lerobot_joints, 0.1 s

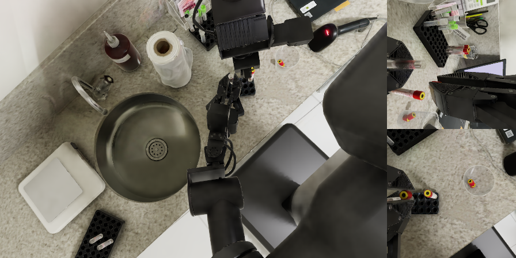R joints -94 -22 109 -102 34 -61 62, 311 -67 155, 4 -10 -99, -82 56 -9, 15. L joints 19 24 -27 -112 3 8 -20, 327 -36 90, 56 -76 -34, -80 -60 3, 12. Camera 139 145 873, 20 -1 -98, -67 -73 -13
{"right_j1.pos": -94.3, "right_j2.pos": -21.8, "right_j3.pos": 109.3, "right_j4.pos": -101.6, "right_j5.pos": 33.9, "right_j6.pos": -61.4, "right_j7.pos": 62.5, "right_grip.pos": 14, "left_j1.pos": 19.4, "left_j2.pos": 23.7, "left_j3.pos": -27.0, "left_j4.pos": -111.9, "left_j5.pos": 2.8, "left_j6.pos": 7.5, "left_j7.pos": -20.1, "left_grip.pos": 11}

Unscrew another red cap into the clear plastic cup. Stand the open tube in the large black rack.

{"right_j1.pos": -93.0, "right_j2.pos": -30.3, "right_j3.pos": 110.2, "right_j4.pos": -107.9, "right_j5.pos": 32.8, "right_j6.pos": -54.7, "right_j7.pos": 64.6, "right_grip.pos": 0, "left_j1.pos": 19.4, "left_j2.pos": 23.7, "left_j3.pos": -27.0, "left_j4.pos": -111.9, "left_j5.pos": 2.8, "left_j6.pos": 7.5, "left_j7.pos": -20.1, "left_grip.pos": 0}
